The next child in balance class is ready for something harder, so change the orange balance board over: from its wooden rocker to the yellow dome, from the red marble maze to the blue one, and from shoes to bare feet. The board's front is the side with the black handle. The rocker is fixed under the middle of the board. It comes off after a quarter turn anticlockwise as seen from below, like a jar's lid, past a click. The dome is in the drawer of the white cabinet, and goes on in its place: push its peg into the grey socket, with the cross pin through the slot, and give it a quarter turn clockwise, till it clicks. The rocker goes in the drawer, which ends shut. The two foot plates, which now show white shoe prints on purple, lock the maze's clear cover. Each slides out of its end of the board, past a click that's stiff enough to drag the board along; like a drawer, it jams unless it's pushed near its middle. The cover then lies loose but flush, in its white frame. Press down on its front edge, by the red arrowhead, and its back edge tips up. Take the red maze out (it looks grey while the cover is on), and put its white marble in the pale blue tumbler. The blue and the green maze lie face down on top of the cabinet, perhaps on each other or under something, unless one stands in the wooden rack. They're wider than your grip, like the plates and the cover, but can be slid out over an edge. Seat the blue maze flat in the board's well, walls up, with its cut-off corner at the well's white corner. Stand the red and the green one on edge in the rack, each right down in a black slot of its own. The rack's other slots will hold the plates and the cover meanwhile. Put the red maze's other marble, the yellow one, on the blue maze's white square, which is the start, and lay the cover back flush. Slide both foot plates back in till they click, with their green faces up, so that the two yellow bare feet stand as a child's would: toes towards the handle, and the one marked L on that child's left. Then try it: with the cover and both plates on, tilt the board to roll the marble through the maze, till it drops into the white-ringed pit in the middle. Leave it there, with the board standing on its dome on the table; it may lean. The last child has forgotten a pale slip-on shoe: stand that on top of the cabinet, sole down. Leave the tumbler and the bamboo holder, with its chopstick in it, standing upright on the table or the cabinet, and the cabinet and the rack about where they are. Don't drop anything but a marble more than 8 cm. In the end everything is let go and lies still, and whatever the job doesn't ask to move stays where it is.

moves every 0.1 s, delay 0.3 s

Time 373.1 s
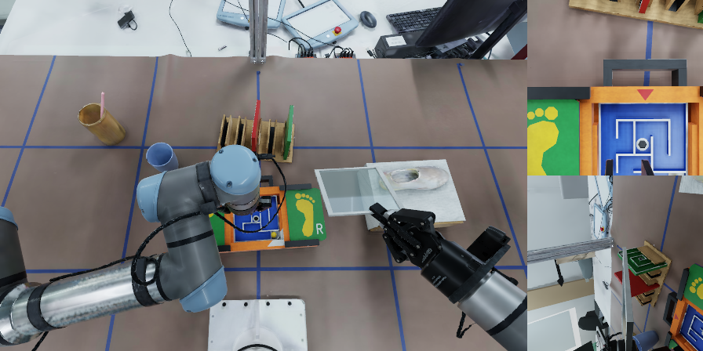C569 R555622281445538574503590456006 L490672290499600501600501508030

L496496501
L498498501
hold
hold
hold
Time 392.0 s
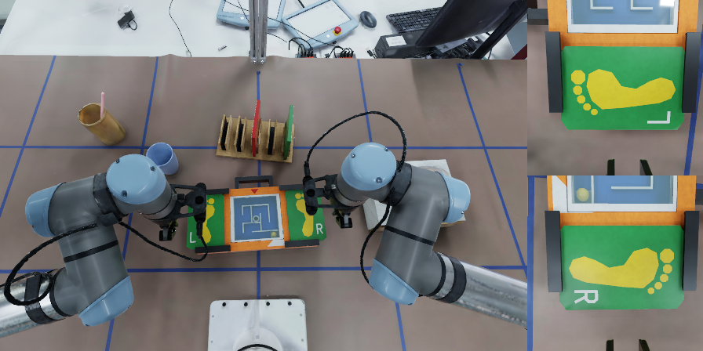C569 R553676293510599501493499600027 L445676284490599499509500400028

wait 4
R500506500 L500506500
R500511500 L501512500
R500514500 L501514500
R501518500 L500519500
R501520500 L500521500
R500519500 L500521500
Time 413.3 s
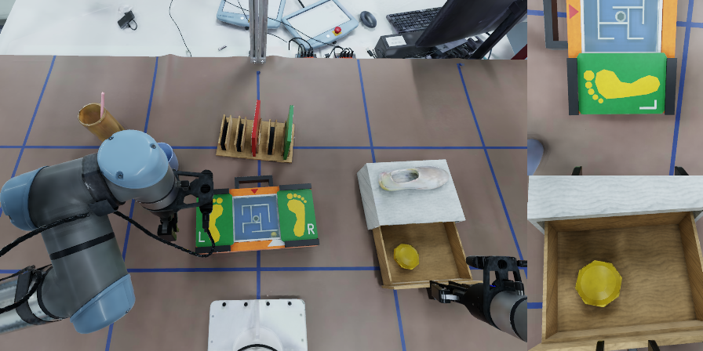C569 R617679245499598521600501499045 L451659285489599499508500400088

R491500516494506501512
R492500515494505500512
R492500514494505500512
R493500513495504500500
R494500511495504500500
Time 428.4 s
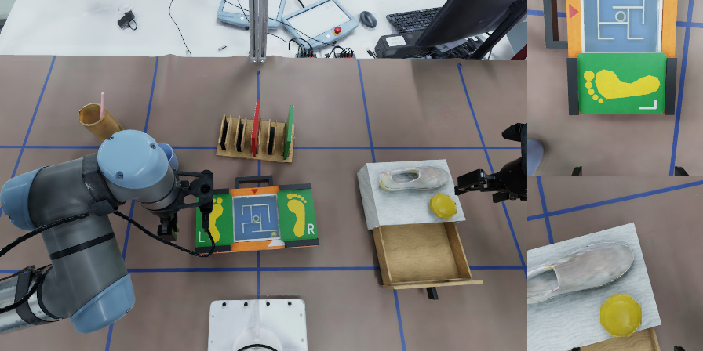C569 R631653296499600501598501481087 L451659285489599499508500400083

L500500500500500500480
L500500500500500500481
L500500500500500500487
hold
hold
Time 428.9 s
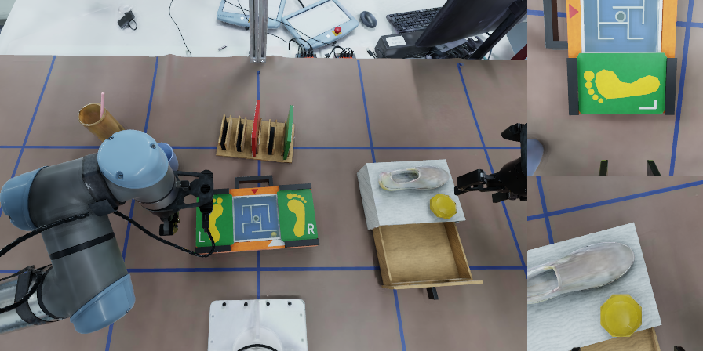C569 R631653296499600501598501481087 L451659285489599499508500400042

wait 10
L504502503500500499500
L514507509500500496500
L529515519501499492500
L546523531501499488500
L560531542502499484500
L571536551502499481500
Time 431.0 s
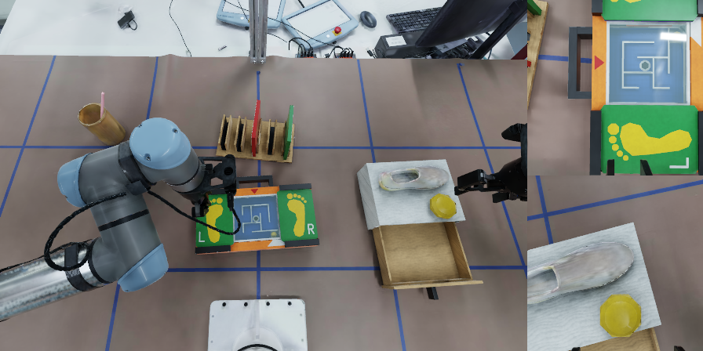C569 R631653296500600501598501481087 L469669298507600501510500400029

L543520542501501483500
L530514532501501487500
L519508521501501492500
L511504512500501495500
L506502506
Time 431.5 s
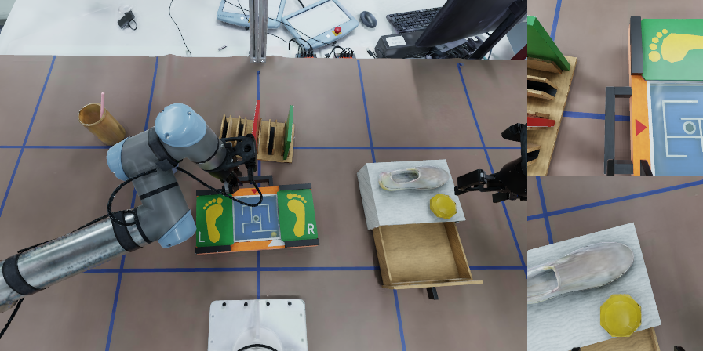C569 R631653296499600501598501481087 L487677315528596503509500400029

L503501503
L502500502
hold
hold
hold
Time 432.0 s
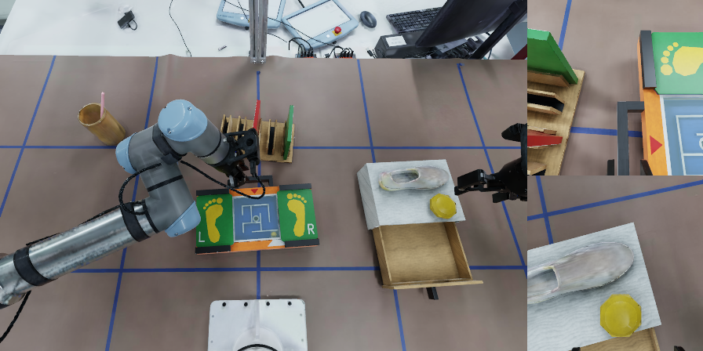C569 R631653296499600501598501481087 L491679318534594503508500400029

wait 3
L501505500
L503509500
L504513500
L506517499
L507519498
L507520499
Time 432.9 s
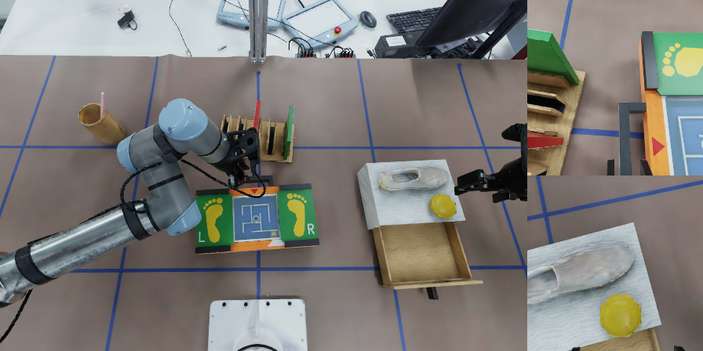C569 R631653296499600501598501481087 L491679319534594503508500400029

L507518499
L507517499
L507516498
L506515498
L506514498
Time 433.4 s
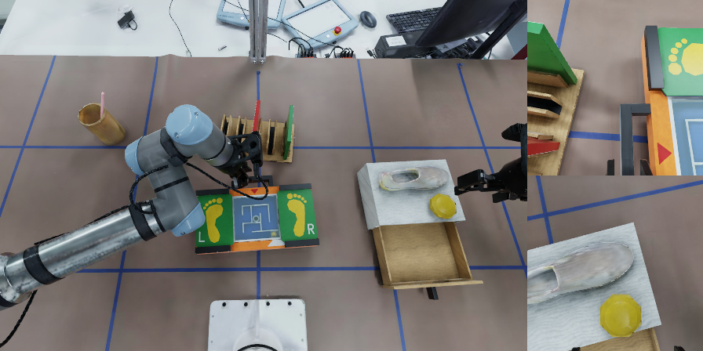C569 R631653296499600501598501481087 L493685319534594503508500400029

L505513498
L505512498
L504510498
L504509498
L503509498
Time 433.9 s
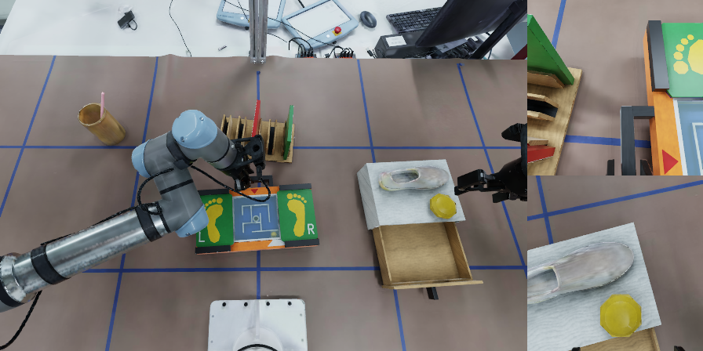C569 R631653296499600501598501481087 L495689320534594503508500400029

L503508498
L503508498
L503507499
L503506499
L503506499
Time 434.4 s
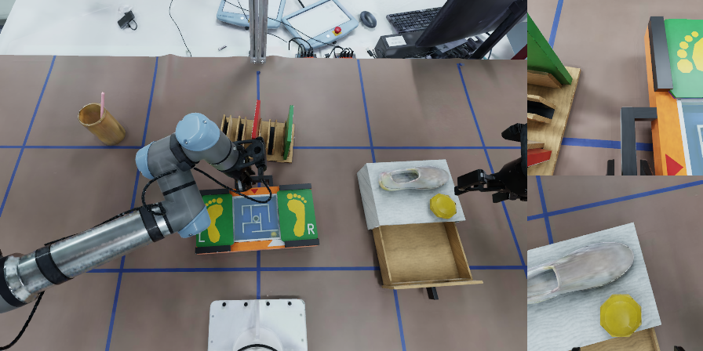C569 R631653296499600501598501481087 L495691320534594503508500400029

L503506498
L503505498
L502505498
L502505498
L502505498
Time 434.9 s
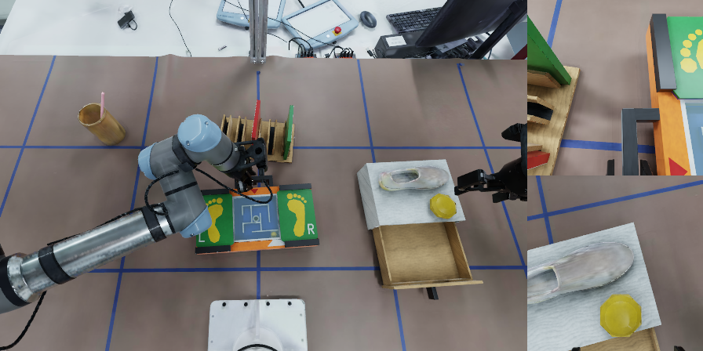C569 R631653296499600501598501481087 L496693320534594503508500400029

L502505498
L502505498
L502505498
L503505498
L502504498
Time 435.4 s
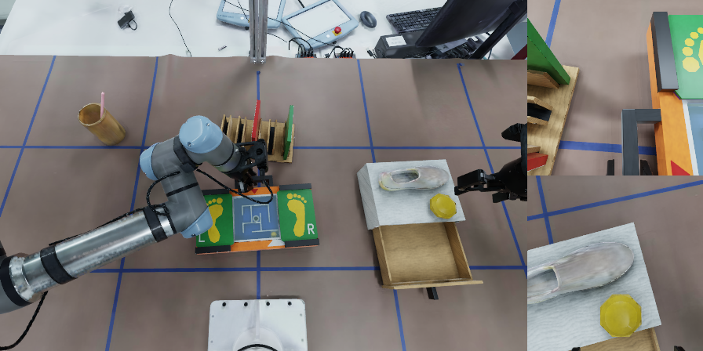C569 R631653296499600501598501481087 L496694320534594503508500400029

L502503498
L502503498
L501502498500500500471
L501502498500500500471
L501501498500500500471
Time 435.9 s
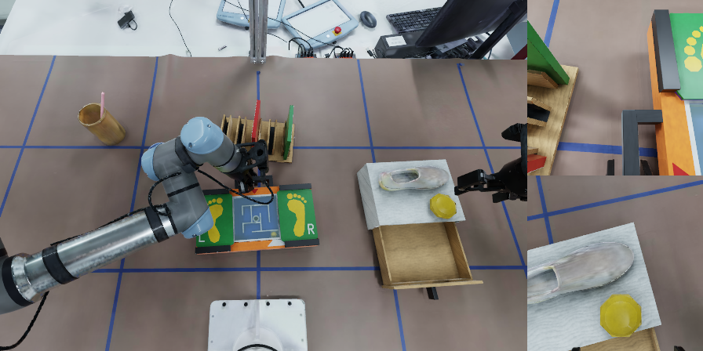C569 R631653296499600501598501481087 L497695320534594503508500400029

hold
L500501499500500500481
L500500499500500500485
L500500499500500500485
L500500499500500500485
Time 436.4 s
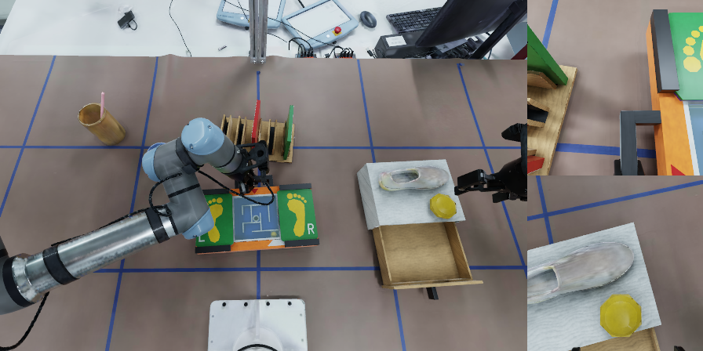C569 R631653296499600501598501481087 L497695319534594503508500400016

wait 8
L500492499501500502490
L500485498502500503490
L501477498503500504490
L501472498504500505490
L502468498505501505490
L502466498506501505490
L504459497508503505490
L506454496509504504490
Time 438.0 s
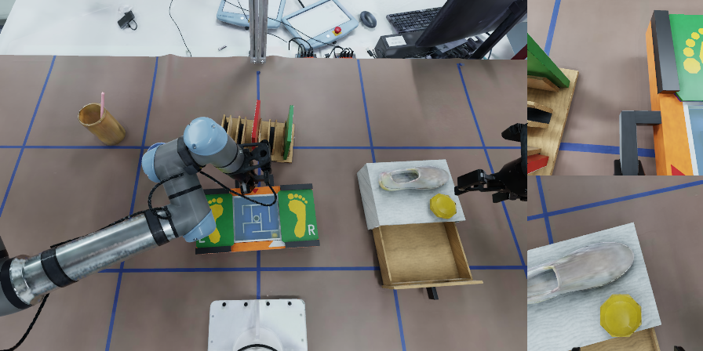C569 R631653296499600501598501481087 L498691319531595505509503400016

L507449495510506504490
L508446494511507503490
L509444494511508503490
L510442493512508502490
L509442493512509501490
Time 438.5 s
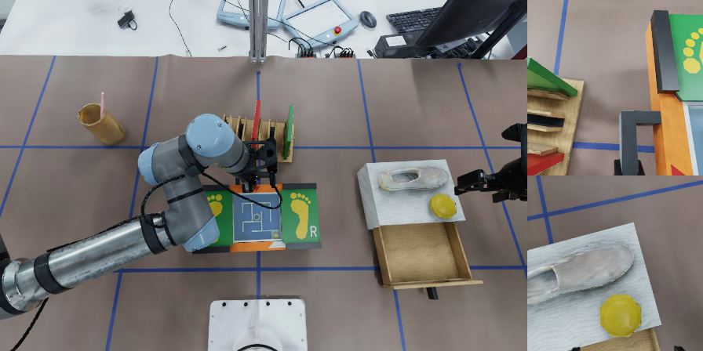C569 R631653296499600501598501481087 L499680318526596512505511401016

L509442493512509501490
L507442493512511499490
L506443493512513498490
L504445492512514496490
L502448492512516494490
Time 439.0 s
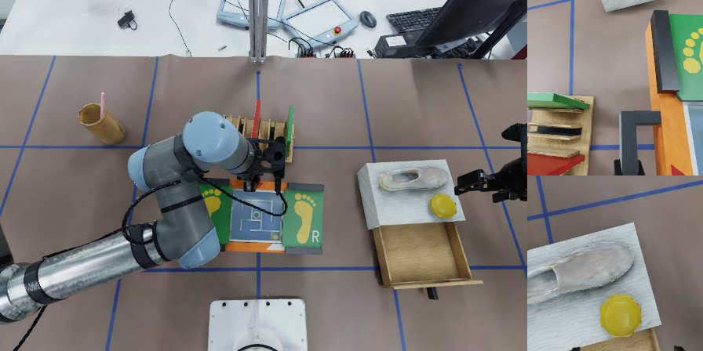C569 R631653296499600501598501481087 L501665316525595520497522402016

L499450492512517492490
L498451492512519491490
L497451492512520490490
L496451493512521489490
L495451492512522488490
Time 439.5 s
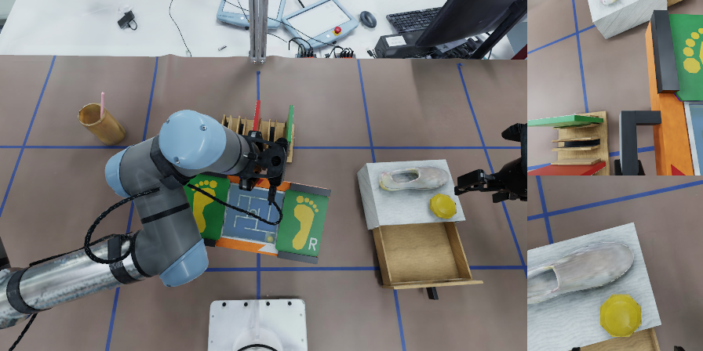C569 R631653296499600501598501481087 L503648314533590528483535408016

L495451492511523487490
L494451492511523487490
L494451492512523487490
L494450491512523487490
L494450491512523487490
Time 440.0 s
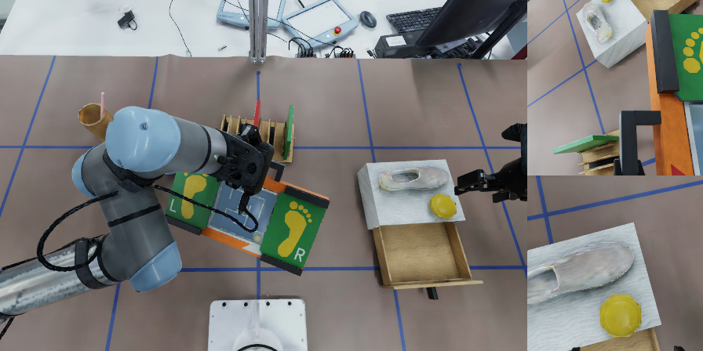C569 R631653296499600501598501481087 L502634311549582529469548418016

L494450491512524487490
L494451491512524487490
L493451491512524487490
L493451490512523487490
L493452491512523487490
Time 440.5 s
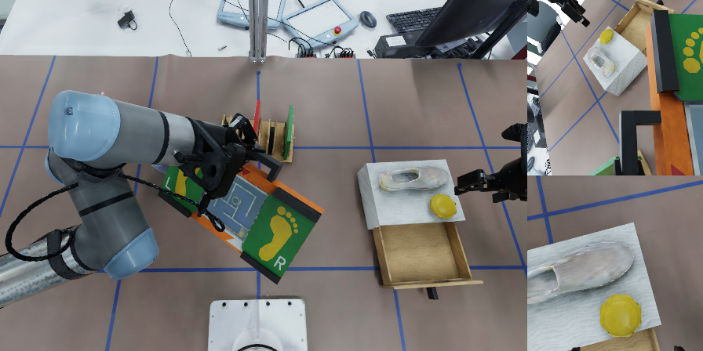C569 R631653296499600501598501481087 L501621308566571524458562434016

L492453491512523488490
L492453491512523488490
L492453490512523488490
L493452490512523487490
L493452490512523487490
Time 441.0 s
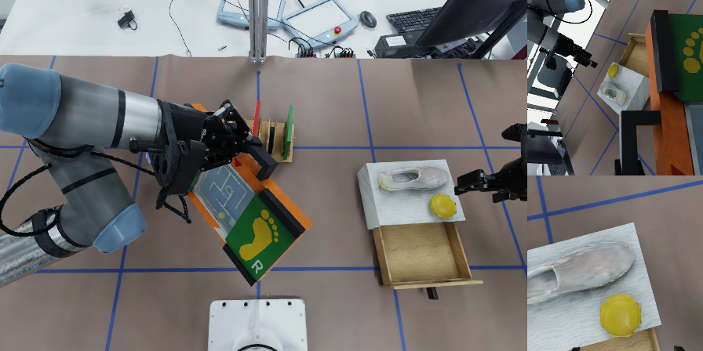C569 R631653296499600501598501481087 L499606305580559514453575453016

L493452490512524487490
L493452490512524487490
L492452490512524487490
L492452490512523488490
L492453490512523488490
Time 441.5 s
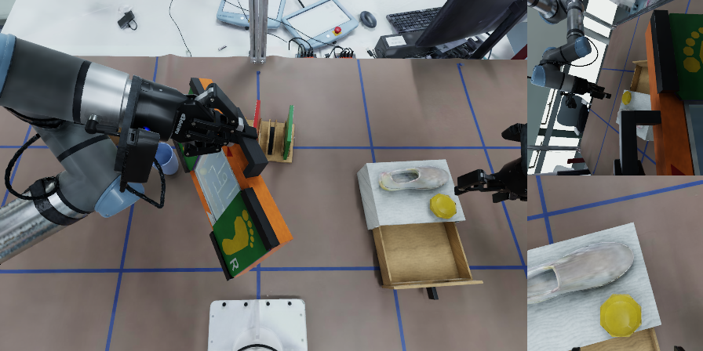C569 R631653296499600501598501481087 L498594302588548502454584472016

L492453491512523488490
L492453491512523488490
L492453491513523487490
L493465493510517490490
L494476496507512494490
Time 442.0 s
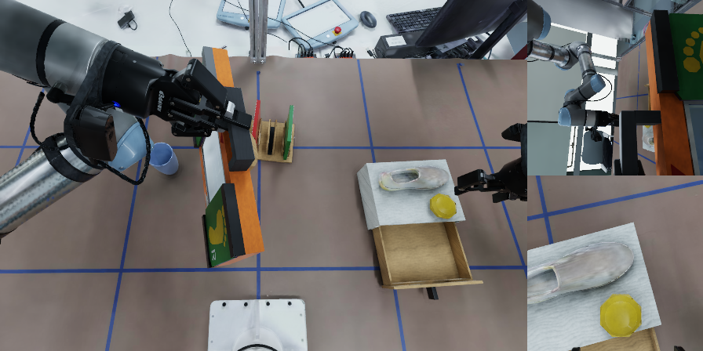C569 R631653296499600501598501481087 L496580299592537485462592493016

L496486498504507497490
L497492500502503499490
L498495501
L499497501
L499498501
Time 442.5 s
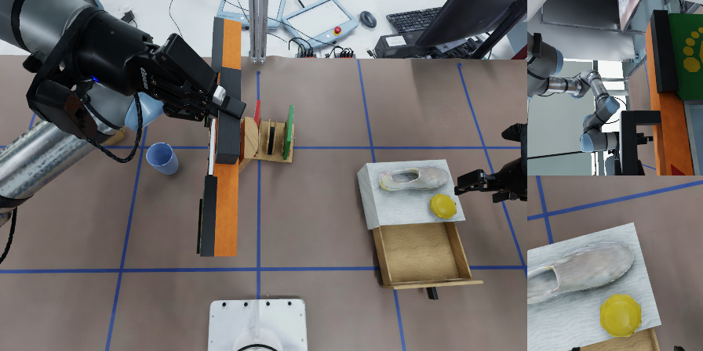C569 R631653296499600501598501481087 L495569297591530471472595508016

hold
hold
hold
hold
hold
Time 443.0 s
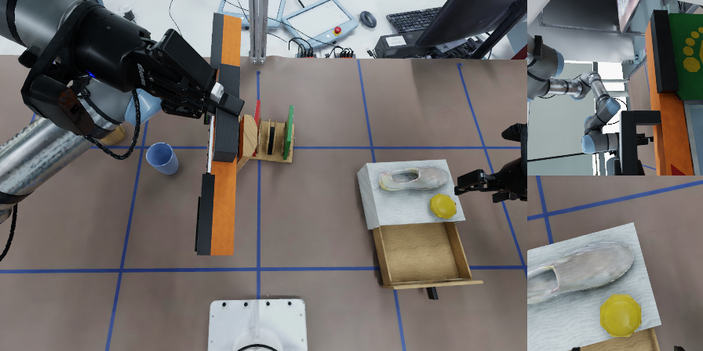C569 R631653296499600501598501481087 L494568297591530470472595510016

hold
hold
hold
hold
hold
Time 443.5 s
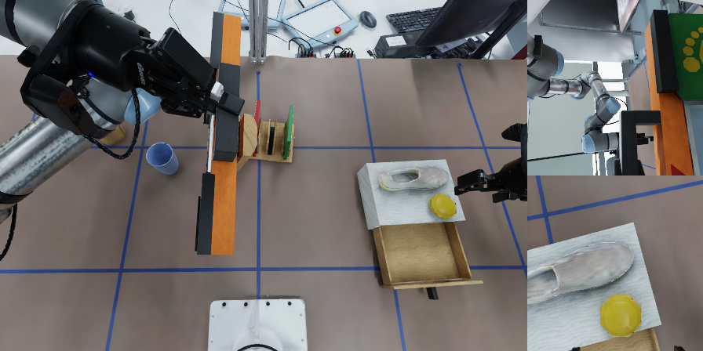C569 R631653296499600501598501481087 L494568297591530470472595510016

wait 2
R499500502
R495501505501498501500
R488502511503495502500
R480504519505491504500
R470506527508487506500
R459507534510483508500
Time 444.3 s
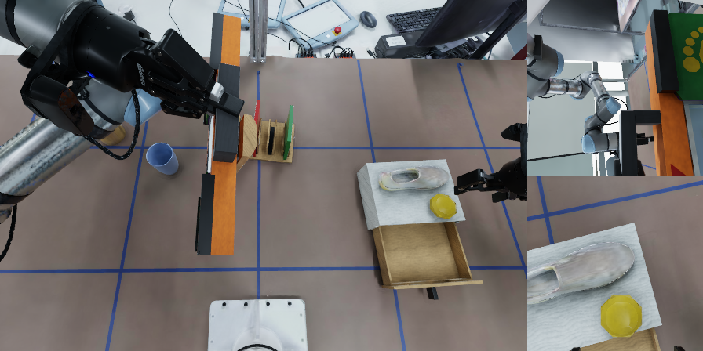C569 R631653297499600501598501481087 L494568297591530470472595509016

R449507539513480510500
R439507544515477512500
R429505546517474514500
R419502547519471516500
R410499547521469517500
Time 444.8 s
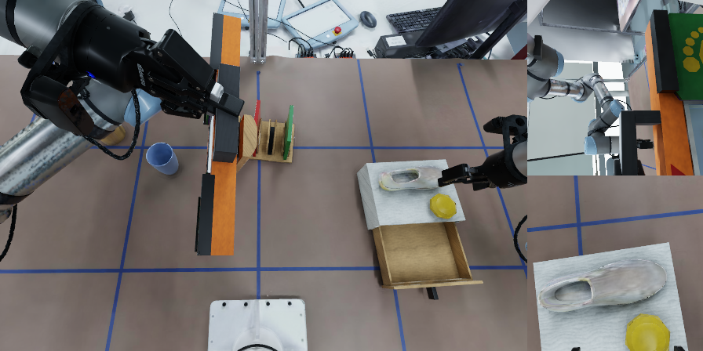C569 R621655305492599508600509495087 L494568297591530470472596509016

R403495544523468519500
R396490541525467520500
R391484535526466522500
R388478529528466523500
R386473521529466525500
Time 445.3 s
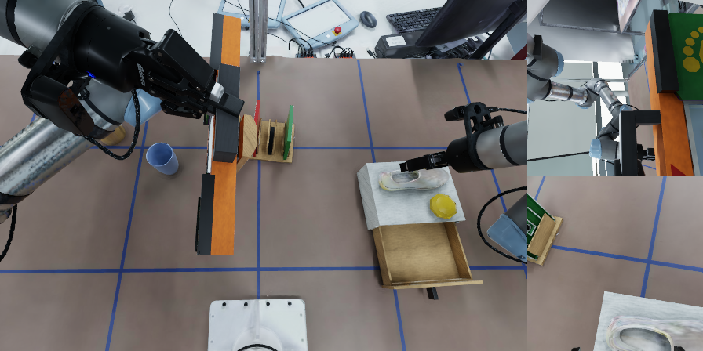C569 R596656319471593522593523528087 L494568297591530470472595509016

R386467514530467526500
R388462505530468528500
R392457497530469529500
R398452490530470530500
R405449483529472530500
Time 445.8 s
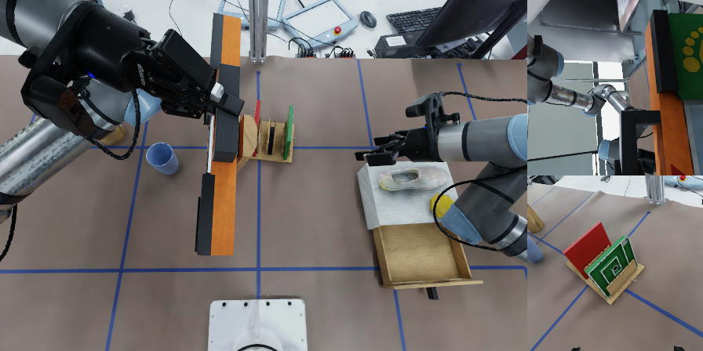C569 R563649327440574531570530565087 L494568297591530470472595509016

R413447477529474531500
R422446472528476531500
R431446468527478532500
R440447465525480531500
R450449464523482531500
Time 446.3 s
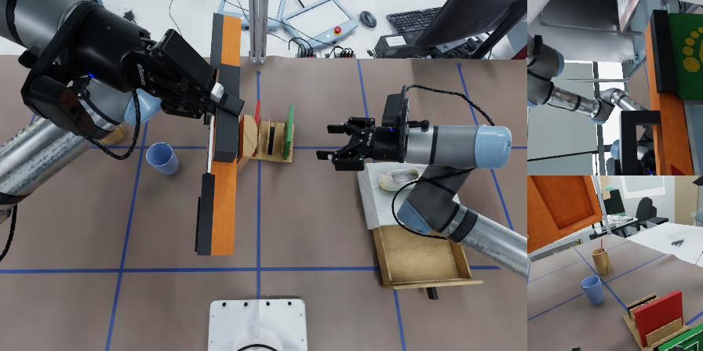C569 R532635323413542525537523590087 L494568297591530470472595509016

R458452463521484529500
R466455464519486528500
R474460466517487526500
R480464469515489524500
R485470473513491521500
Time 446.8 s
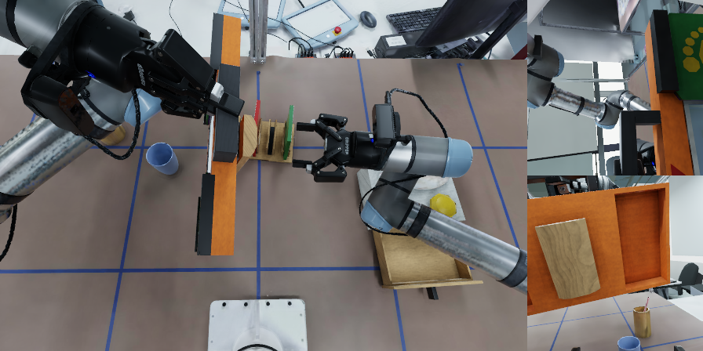C569 R516621314401509513514508599087 L494568297591530470472595509016

R489475477511493518500
R492481482508495514500
R495486487506496510500
R497491492504498507500
R499495495502499504500
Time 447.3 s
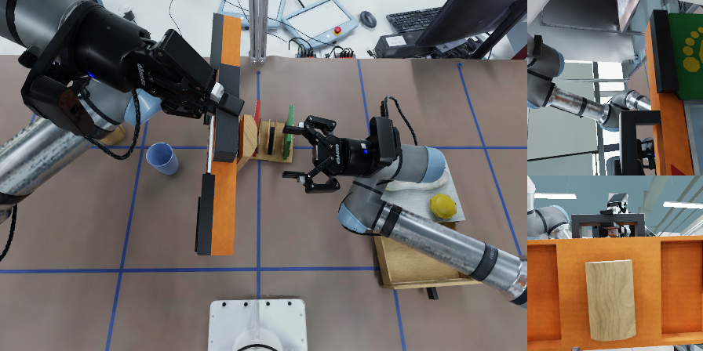C569 R509610305401483501502494600087 L494568297591530470472595509016

R499497497
hold
hold
hold
hold
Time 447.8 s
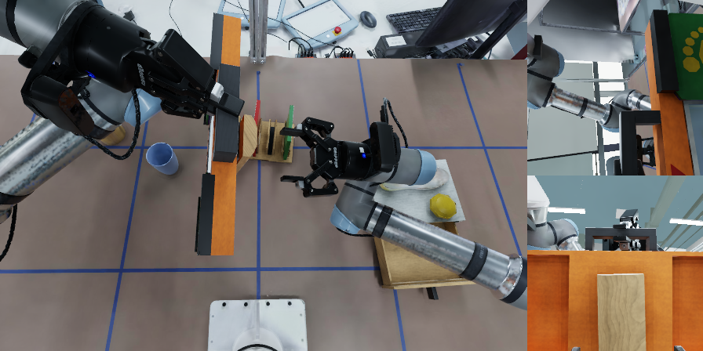C569 R508607302403475497500489599087 L494568297591530470472595509016

hold
R493495500
R486491499
R479486499501500499500
R474483498
R471482498
R470482498501501499500
R474485498
R479489499
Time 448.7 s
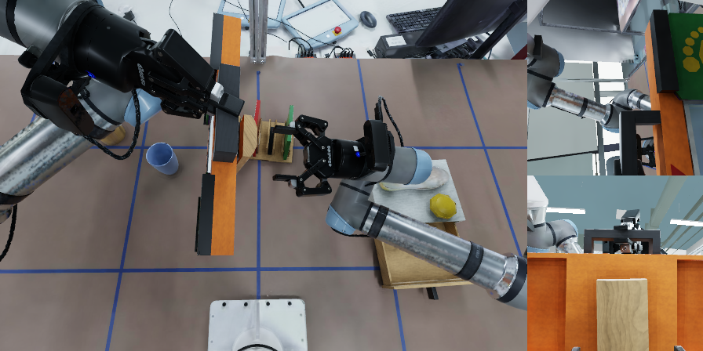C569 R504604301403474497500489599087 L494568297591530470472595509016

R484492499
R488494499
R492496500
R493497500
R494498500
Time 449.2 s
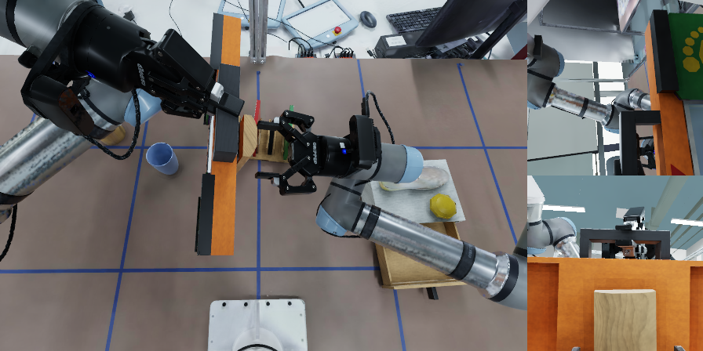C569 R496600301403475497500488599087 L494568297591530470472595509016

R494498500
R494499500
R494499500
R495500501
R496500501
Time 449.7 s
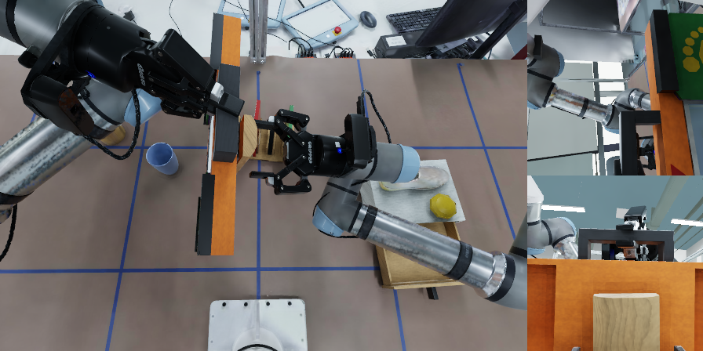C569 R494599300403475497501488599087 L494568297591530470472595509016

R496501501
R496501501
R496501501
R496500501
R496500501
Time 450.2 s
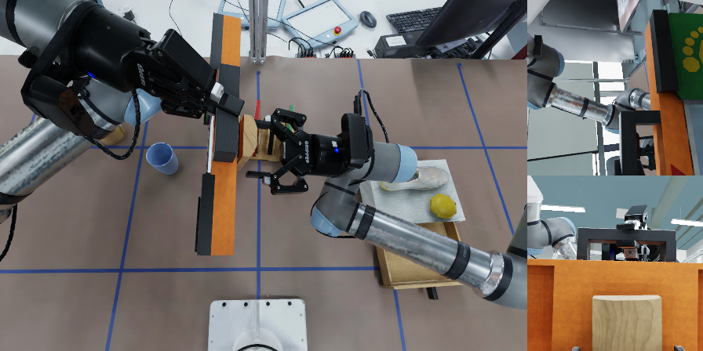C569 R493598300403475497500488599087 L494568297591530470472595509016

R496500500
R496500500
R496500500
R496500501
R497501501
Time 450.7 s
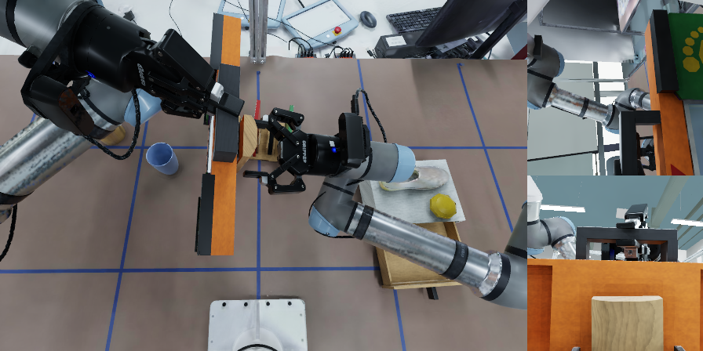C569 R491598300403475497500488599087 L494568297591530470472595509016

R498501501
R498501501500500499460
R499501501500500499460
R499501501500500499460
hold
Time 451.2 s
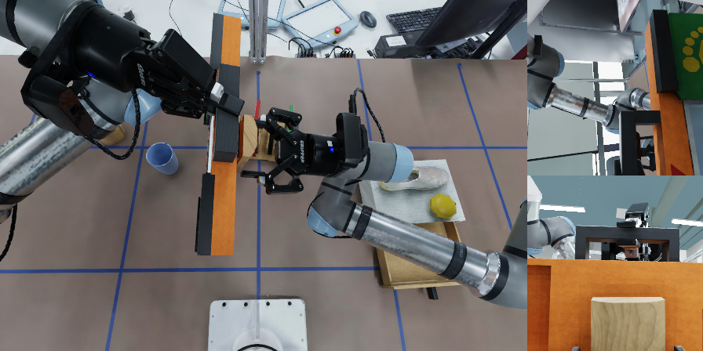C569 R490598300403475497500488599087 L494568297591530470472595509016

R500500500500500500460
R501500500500500500460
R501500500500500500460
R501500500500500500460
hold
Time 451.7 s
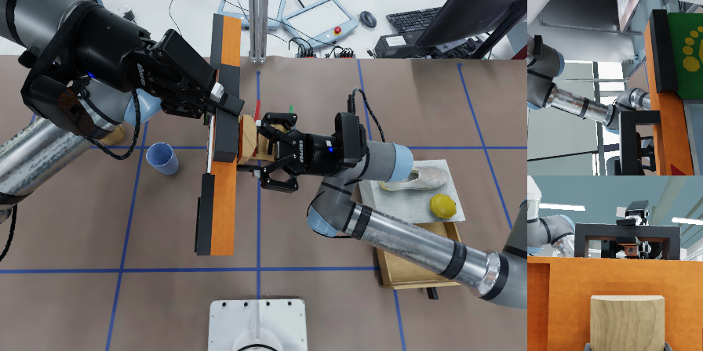C569 R490598300403476497500488599066 L494568297591530470472595509016

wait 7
R500500500521505500490
R500500500543511501490
R500500500563516501490
R500500500577519501490
R499500500583521501490
R499500500587522501490
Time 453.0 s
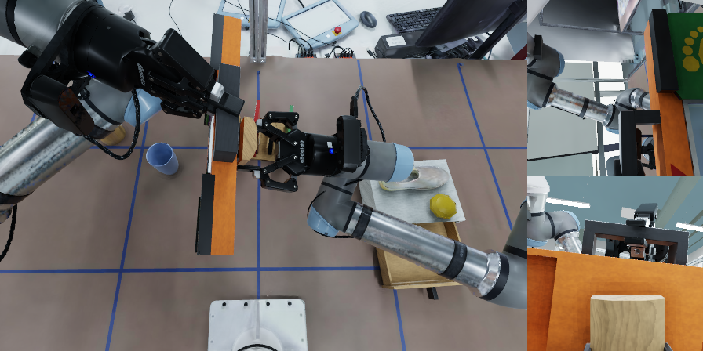C569 R490598300403476497504474596066 L494568297591530470472596509016

R499500501589523501490
R499500501591523501490
R499500501571518501490
R500500500552513501490
R500500500533508500490
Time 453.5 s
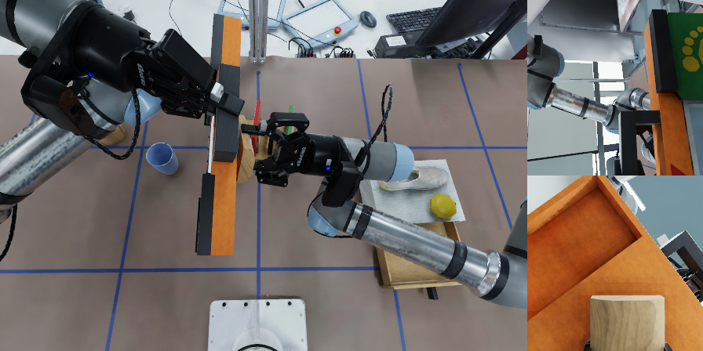C569 R490598300403476497519417552066 L494568297591530470472595509016

R500500500518504500490
R503501500509502500490
R506502500504501500490
R509502500
R511502500
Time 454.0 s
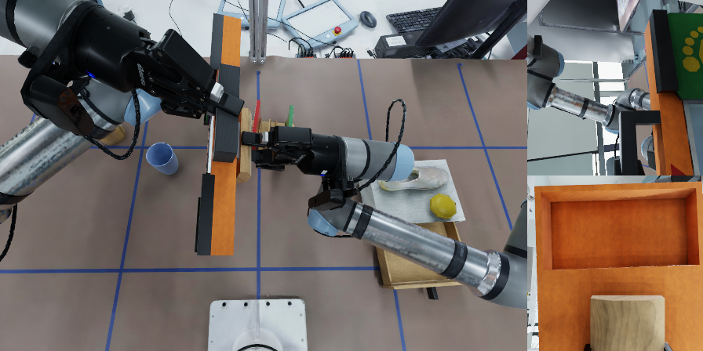C569 R490598300403476497524403493066 L494568297591530470472595509016

R513503500
R514503500
R512503500
R511503500
R511503500
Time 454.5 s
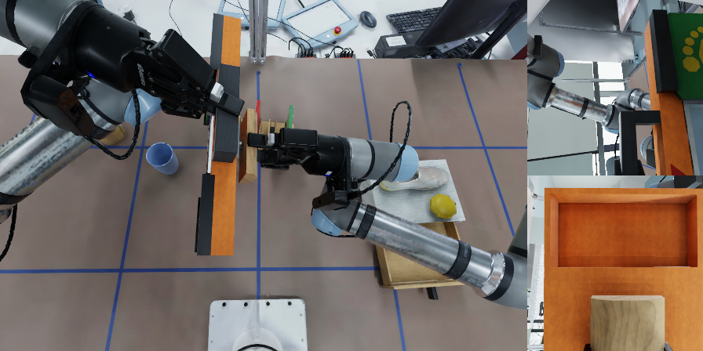C569 R493599300403476497524403491066 L494568297591530470472595509016

R511502500
R510502500
R510502500
R509502500
R508502500
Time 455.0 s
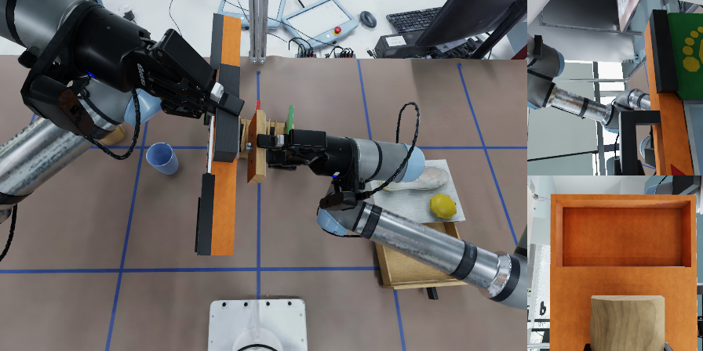C569 R497600301403476497524403491066 L494568297591530470472595509016

R507502500
R506501500
R506501500
R505501500
R505501500
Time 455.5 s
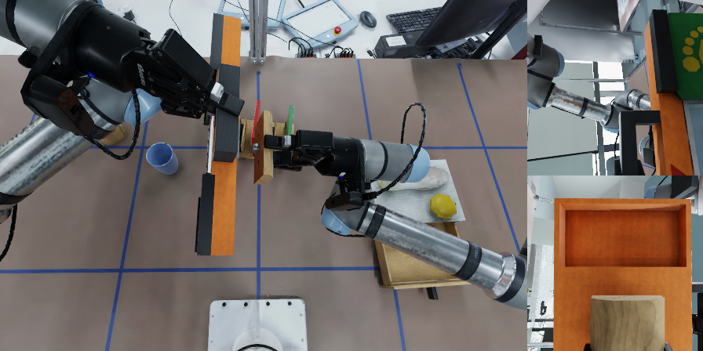C569 R499600301403476497524403491066 L494568297591530470472595509016

R504501500
R504501500
R504501500
R504501500
R504500499
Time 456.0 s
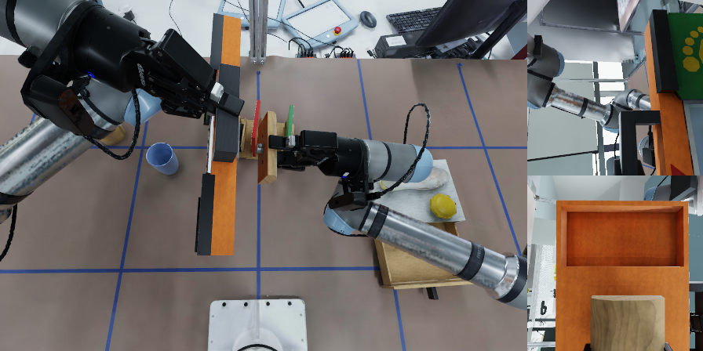C569 R501601301403476497524403491066 L494568297591530470472595509016

R504500499
R504500499
R503501500
R503501500
R503501500
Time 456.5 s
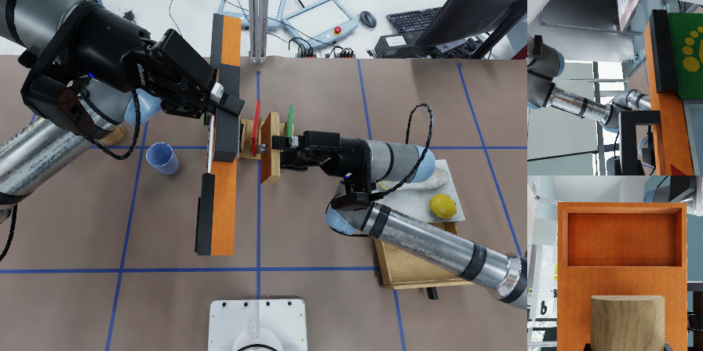C569 R502601301403476497524403491066 L494568297591530470472595509016

R502501500
hold
hold
hold
hold
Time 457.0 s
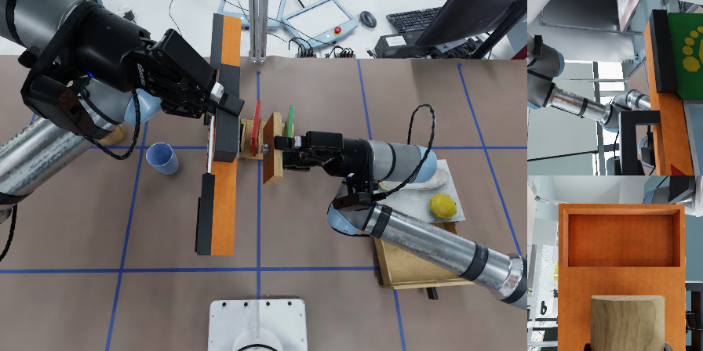C569 R503601301403476497525404491066 L494568297591530470472595509016

R501501500499500499490
R502505500495500497490
R505510500489501494490
R508516499482501491490
R512523498474502487490
R516530497467503484490
R521536495460505481490
R527541493454507479490
